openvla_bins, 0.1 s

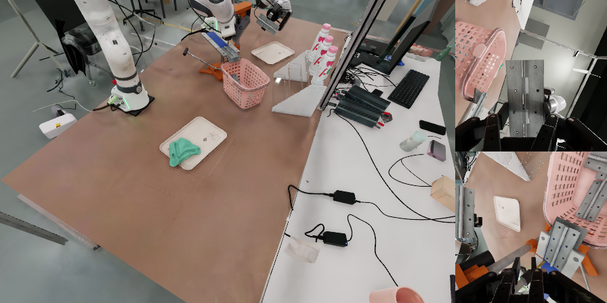R 38 -635 1123, 24 -10 96, -58 79 23, 22. L 218 -728 1171, -42 73 -54, 36 -42 -83, 56. Camera 858, 5 -58 -81

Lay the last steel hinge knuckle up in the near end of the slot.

139 127 127 142 133 127 64 128 128 128 128 128 128 45
